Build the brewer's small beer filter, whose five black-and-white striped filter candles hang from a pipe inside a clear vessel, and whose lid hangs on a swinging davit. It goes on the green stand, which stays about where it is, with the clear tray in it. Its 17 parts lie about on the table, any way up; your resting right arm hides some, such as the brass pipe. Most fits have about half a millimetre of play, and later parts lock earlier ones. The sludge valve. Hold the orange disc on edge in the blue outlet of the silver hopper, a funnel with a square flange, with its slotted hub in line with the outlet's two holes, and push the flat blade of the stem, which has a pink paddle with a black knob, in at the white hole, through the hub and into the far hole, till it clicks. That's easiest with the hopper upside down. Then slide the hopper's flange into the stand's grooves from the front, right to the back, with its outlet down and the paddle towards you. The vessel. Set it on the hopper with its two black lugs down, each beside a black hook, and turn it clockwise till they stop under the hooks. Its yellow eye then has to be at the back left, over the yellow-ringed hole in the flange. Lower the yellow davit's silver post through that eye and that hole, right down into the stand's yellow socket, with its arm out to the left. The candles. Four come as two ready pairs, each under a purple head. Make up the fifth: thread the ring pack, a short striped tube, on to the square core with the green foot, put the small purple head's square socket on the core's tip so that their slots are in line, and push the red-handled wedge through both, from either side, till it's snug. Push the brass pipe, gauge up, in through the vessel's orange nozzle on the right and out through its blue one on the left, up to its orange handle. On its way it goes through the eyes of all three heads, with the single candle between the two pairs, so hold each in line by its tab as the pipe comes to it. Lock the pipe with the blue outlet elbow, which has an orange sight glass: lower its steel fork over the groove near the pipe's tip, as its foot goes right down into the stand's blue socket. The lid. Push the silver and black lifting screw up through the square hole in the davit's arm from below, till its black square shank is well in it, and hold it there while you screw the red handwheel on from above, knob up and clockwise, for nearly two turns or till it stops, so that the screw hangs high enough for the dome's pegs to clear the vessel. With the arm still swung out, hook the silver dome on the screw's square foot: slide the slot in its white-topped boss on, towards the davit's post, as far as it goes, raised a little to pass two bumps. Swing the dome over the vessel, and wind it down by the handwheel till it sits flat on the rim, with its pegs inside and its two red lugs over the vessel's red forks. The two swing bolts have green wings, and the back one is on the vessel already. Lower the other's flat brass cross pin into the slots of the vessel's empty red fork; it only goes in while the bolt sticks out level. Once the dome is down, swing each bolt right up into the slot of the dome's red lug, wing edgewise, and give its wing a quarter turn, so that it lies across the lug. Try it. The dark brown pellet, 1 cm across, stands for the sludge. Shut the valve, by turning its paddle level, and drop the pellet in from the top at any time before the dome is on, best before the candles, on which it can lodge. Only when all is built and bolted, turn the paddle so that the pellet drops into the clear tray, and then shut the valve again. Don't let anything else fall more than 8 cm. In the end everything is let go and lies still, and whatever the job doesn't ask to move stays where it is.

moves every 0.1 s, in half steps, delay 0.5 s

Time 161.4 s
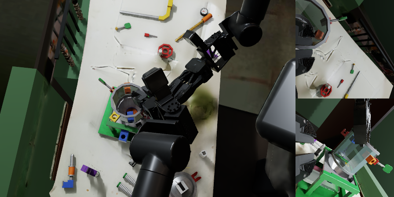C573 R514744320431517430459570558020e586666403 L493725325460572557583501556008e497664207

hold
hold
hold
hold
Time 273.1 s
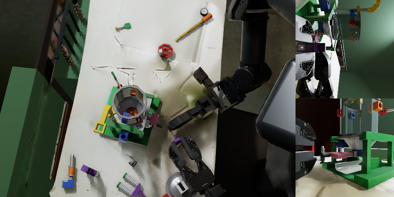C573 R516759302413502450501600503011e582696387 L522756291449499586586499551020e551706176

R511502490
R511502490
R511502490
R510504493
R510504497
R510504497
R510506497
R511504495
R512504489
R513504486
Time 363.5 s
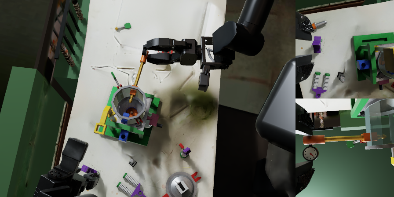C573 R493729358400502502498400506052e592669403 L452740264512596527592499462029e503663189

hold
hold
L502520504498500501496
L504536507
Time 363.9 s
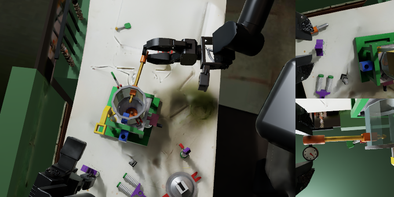C573 R493729358400502502498400506052e592669403 L449740264511596525591500459029e502663191

L507542510
L505534506498498501500
L504522503
L505518504500500500494
L503516505500500500494
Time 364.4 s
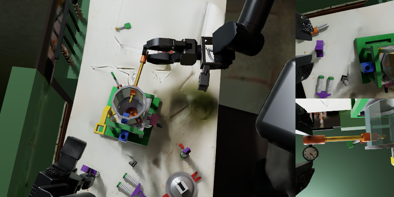C573 R493729358400502502498400506052e592669403 L449742265510596524591500459028e502663191

L502516504500500500495
L502516504
L502516504
L504514503
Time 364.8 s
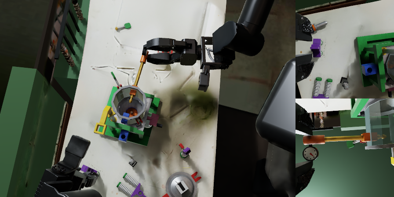C573 R493729358400502502498400506052e592669403 L450748266510597524592500460026e502666193

L501514502
L501510502
L501504502
hold
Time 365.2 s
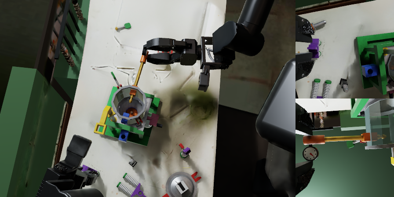C573 R493729358400502502498400506052e592669403 L450750267510597524592501460021e502667194

hold
L500502500500500500479
L500502500500500500479
L500500500500500500487
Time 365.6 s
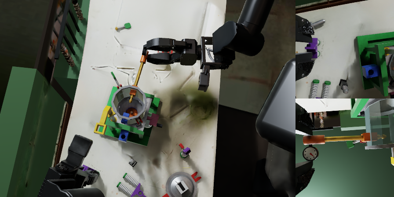C573 R493729358400502502498400506052e592669403 L450753267510597524592500460020e502668194

hold
hold
hold
hold
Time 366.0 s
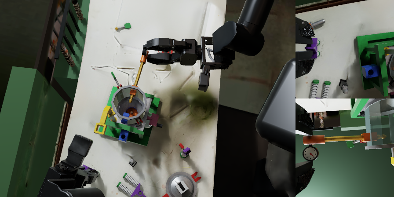C573 R493729358400502502498400506052e592669403 L450753267510597524592500460009e502668194

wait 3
L502464499
L504428498
L509398491
L519388484501498502496
L522386482501496502496
L525386483
L527386482
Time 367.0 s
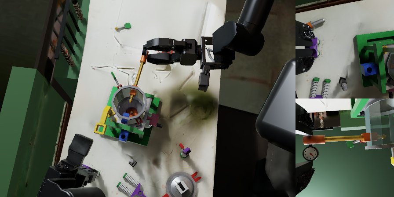C573 R493729358400502502498400506052e592669403 L451749267511597523591500459005e502666193

L527384482500498500496
L529386487e511464481
L533386494501496502496e510464484
L544404520502496504496
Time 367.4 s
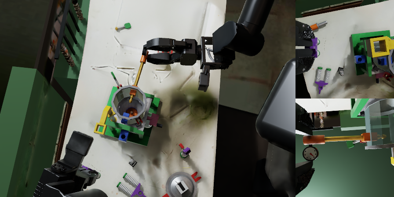C573 R493729358400502502498400506052e592669403 L456727264510597523592500461005e503657187

L557416541503496501496
L558454556502498499496
L546482560501498502496
L546498560500498500496e480482544
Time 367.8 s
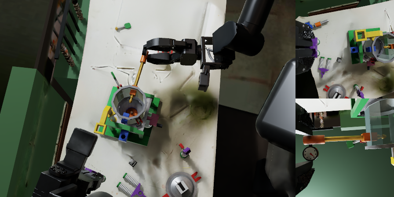C573 R493729358400502502498400506052e592669403 L463704261511597523593499462005e505649182

L532498540e488482529
L530498536498498501496
L538500548
L549498560500500500496
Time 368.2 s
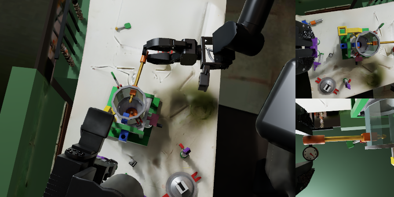C573 R493729358400502502498400506052e592669403 L473691269509597524594500466005e503643186

L532500540
L526504543501498497496
L528506555
L536508567499498498496
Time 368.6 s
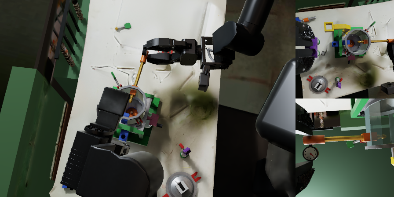C573 R493729358400502502498400506052e592669403 L480691278508597524595500468005e500641193

L524504544
L505506540
L488522551500496500496
L491528552
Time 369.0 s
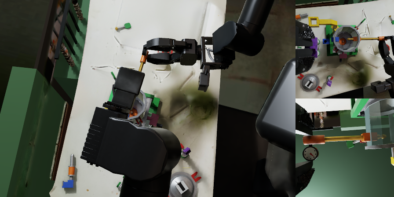C573 R493729358400502502498400506052e592669403 L485691287507597524595500470005e497641202

L494522541499496498496
L489518532
L490516525e502486517
L488514520e502480513
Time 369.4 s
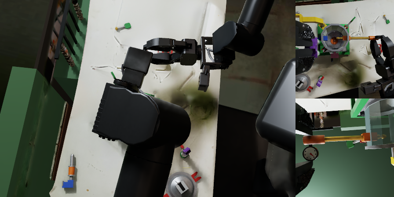C573 R493729358400502502498400506052e592669403 L489693299507597524596500471005e495639214

L489508514
L492508511
L494508510
L494508510
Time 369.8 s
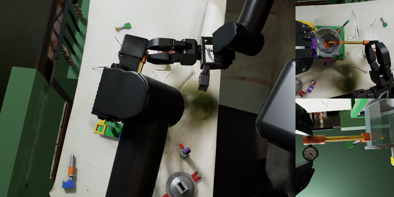C573 R493729358400502502498400506052e592669403 L487697308507597524596500473005e495640222

L496508511e504480507
L496508511500498500496e505474506
L494502505
hold
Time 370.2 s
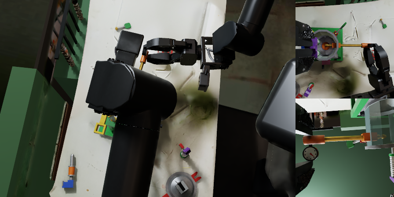C573 R493729358400502502498400506052e592669403 L485699311507597524596500473005e495638225

hold
hold
hold
L500504500
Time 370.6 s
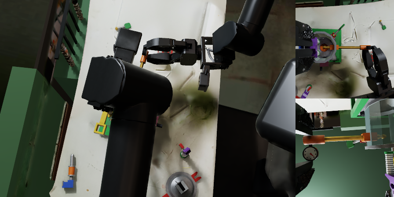C573 R493729358400502502498400506052e592669403 L484701313507597524596500473005e495636226

L500510500501500497496
L500514500
L498516496
L496512497502498499496e502488490
L496512497e502482490
L495510494
L495512496
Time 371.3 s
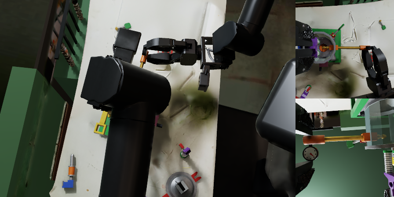C573 R493729358400502502498400506052e592669403 L484702313507597524596499473005e495635226

L499514498
L499512498
L499512498e503488496
L499514498e503484496
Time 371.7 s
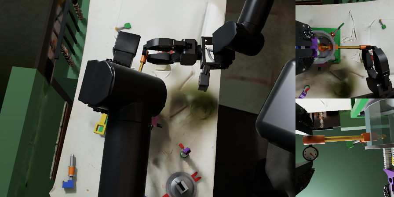C573 R493729358400502502498400506052e592669403 L484704313508596525596499473005e496634226

L495512496
L497512495
L498510496
L499512498
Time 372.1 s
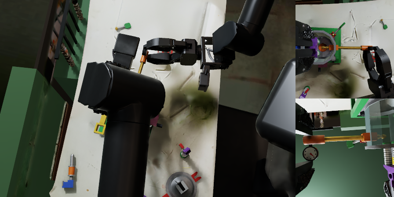C573 R493729358400502502498400506052e592669403 L484706313508596525597499474005e495635226

L499514498
L499516498e501494497
L499514498e501492497
L497510495
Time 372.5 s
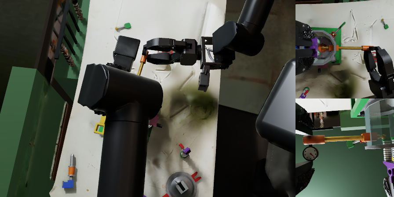C573 R493729358400502502498400506052e592669403 L484709313508596525597499474005e496634225

L499510498
L499514498
L501516497
L499514498
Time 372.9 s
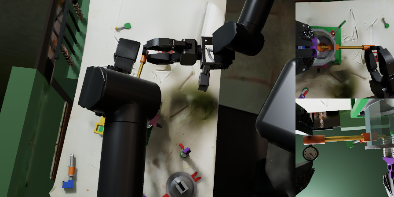C573 R493729358400502502498400506052e592669403 L484712313508596525596499474005e496634225

L499510498
L497512499
L497514499
L499516498
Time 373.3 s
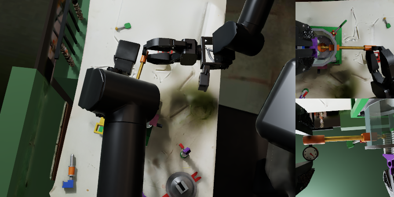C573 R493729358400502502498400506052e592669403 L484714313508596525597499474005e496635225

L499514498
L499512498e501496497
L499512498
L496512497
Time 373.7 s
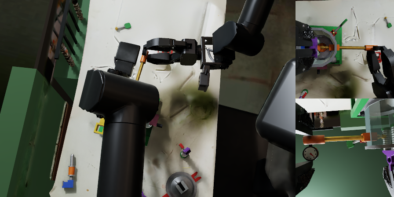C573 R493729358400502502498400506052e592669403 L484716313508596525596499474005e495636225

L499514498
L499514498
L499512498
L497506499
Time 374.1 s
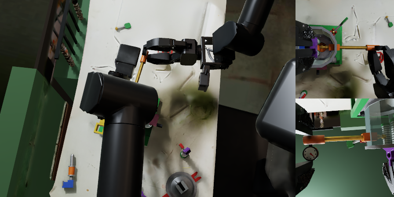C573 R493729358400502502498400506052e592669403 L484719313508596525597499474005e495637225

hold
hold
hold
hold
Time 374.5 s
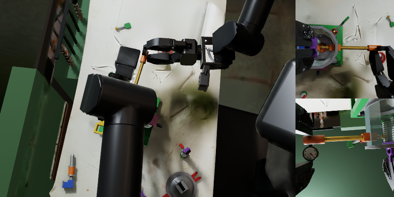C573 R493729358400502502498400506052e592669403 L484721313508596525597499474005e495638225

L500504500
L502506499
L502508499
L500508500
L500510500
L500510500
L500510500
L500512500
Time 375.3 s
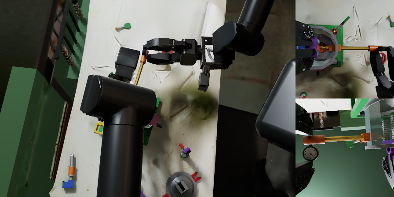C573 R493729358400502502498400506052e592669403 L484722313508596525597499474005e495638225

L500512500
L500512500
L500512500
L500514500
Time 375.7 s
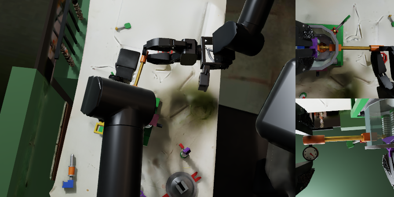C573 R493729358400502502498400506052e592669403 L484724313508596525597499474005e495639226

L500514500
L500514500
L500514500
L500508500
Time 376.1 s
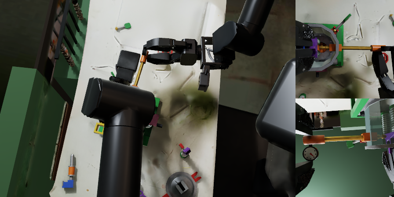C573 R493729358400502502498400506052e592669403 L484726313508596525597499474005e495641226

hold
hold
hold
R498502501 L501500506
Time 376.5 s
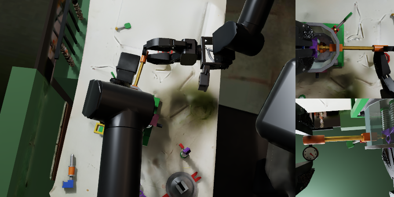C573 R493729358400502502498400506052e592669403 L484729313508596525597499474005e495642226

L503500510
L505500509
L504498507
L505498506
L506500508
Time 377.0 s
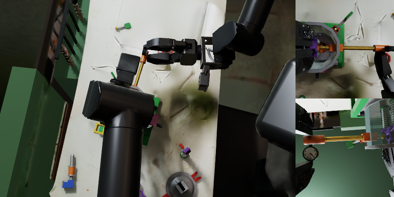C573 R493729358400502502498400506052e592669403 L484730313508596525597499474005e495642226

L505500509
L505500509
L505498511
L507498514
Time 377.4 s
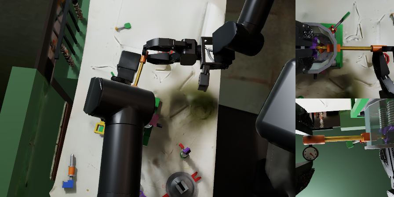C573 R493729358400502501498400506052e592670403 L484730314507596525597499474005e495643227

L505500509
L505500509
L505500511
L505498509
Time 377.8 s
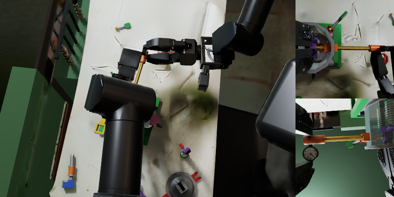C573 R493729358400502502498400506052e592670403 L484730316507597525597499474005e495643229

L505498509
L505500511
L505498509e501510506
L504498503
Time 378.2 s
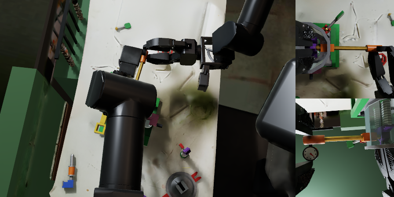C573 R493729358400502502498400506052e592670403 L485730318507596525597499474005e495643231

hold
hold
hold
L503500501500500500514
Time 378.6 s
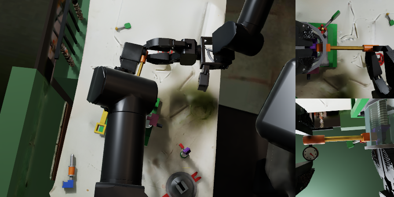C573 R493729358400502502498400506052e592670403 L486730320507597525597499474005e495643233

L502500499500500500506
hold
hold
hold
hold
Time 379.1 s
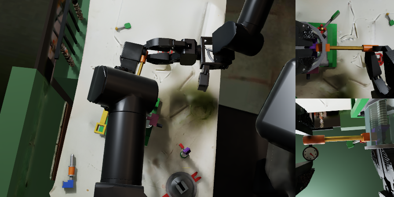C573 R493729358400502502498400506052e592670403 L486730320507597525597499474005e495644233

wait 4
L500486500
L500474500
L504454503
L507442501
L525450483501510502500
L543464465499518503500
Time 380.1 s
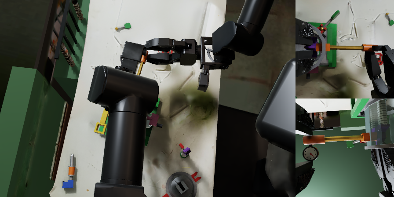C573 R493729358400502502498400506052e592670403 L486729320508596525597499474011e495644233

L540478464498516501500
L540488464499518503505
L547496456497522504505
L551500450497524504500
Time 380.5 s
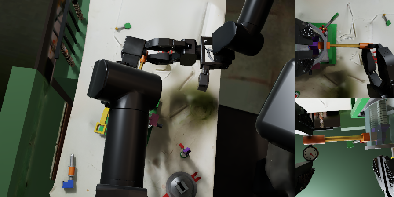C573 R493729358400502502498400506052e592670403 L488721319508597525596499473011e495640232

L528500470499514503500
L528508470496514502500
L541514461497520504500
L550518452497524504500
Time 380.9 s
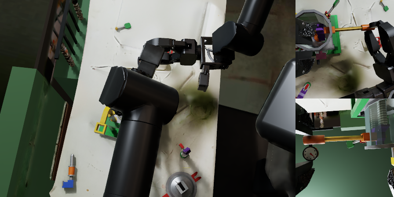C573 R493729358400502502498400506052e592670403 L497717311510597522592500461013e495636225

L527510473499514503500
L527516473498512501507
L536526464499518503507
L546536454496522502505
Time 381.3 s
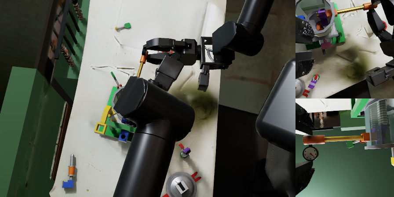C573 R493729358400502502498400506052e592670403 L505719303511598519586500449015e496634219

L527522473498512501500
L526524476498512501500
L530530471499516503500
L536534466496516502500
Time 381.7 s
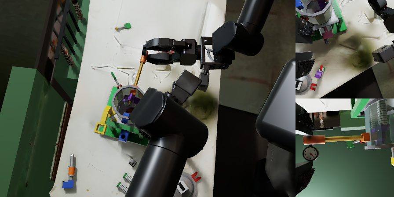C573 R493729358400502502498400506052e592670403 L512721297512598517580501440017e496634215

L527528473498512501500
L523522479498510501505
L518518482498508501505
L513514486498508501500
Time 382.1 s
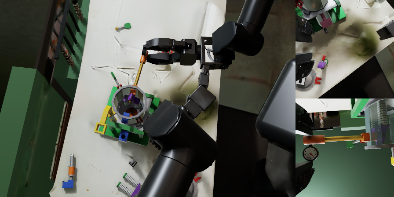C573 R493729358400502502498400506052e592670403 L518727291512598514573501432021e496635211

L511512490500506500500
L510510493500504500500e498512496
L508508494501504502500
L508506494
